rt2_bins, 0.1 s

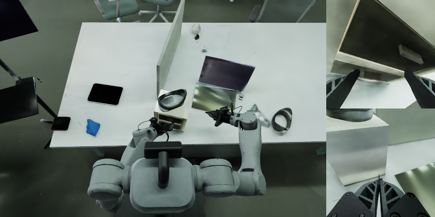R 447 -292 153, 50 71 -50, 82 -57 0, 0. L 395 -47 104, 59 -59 -55, -23 -78 58, 81. Camera -129 16 1231, 49 -3 -87, -2 -100 2

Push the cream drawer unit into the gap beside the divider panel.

0 128 128 128 128 128 128 255 132 128 127 128 129 128 1
